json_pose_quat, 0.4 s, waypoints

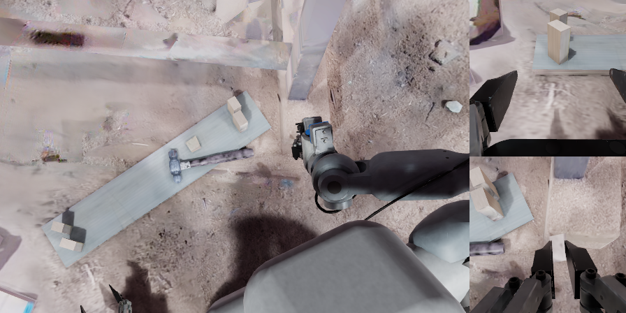R 348 -226 208, 51 -13 -85, -25 -97 -1, 13. L 210 404 133, 91 18 -37, 19 -98 0, 83. Camera 113 70 1455, 20 -9 -97, -43 -91 0
{"right": {"position": [0.348, -0.226, 0.208], "rotation": [0.031, 0.954, -0.124, 0.271], "gripper": 0.013}, "left": {"position": [0.210, 0.404, 0.133], "rotation": [0.054, -0.825, -0.080, -0.557], "gripper": 0.083}}

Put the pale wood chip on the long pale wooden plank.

{"right": {"position": [0.416, -0.107, 0.137], "rotation": [0.030, 0.956, -0.102, 0.274], "gripper": 0.000}, "left": {"rotation": [0.055, -0.825, -0.081, -0.557]}}
